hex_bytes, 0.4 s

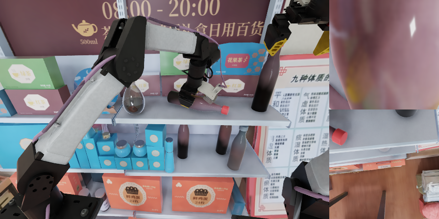R 317 53 391, 7 89 45, 99 0 -14, 94. L 107 260 595, 0 89 46, -53 39 -75, 79. Camera 311, -1 47 88, 100 3 0

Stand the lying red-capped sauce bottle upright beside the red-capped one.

80080080080080080000080180A80B7F77FF8062D4
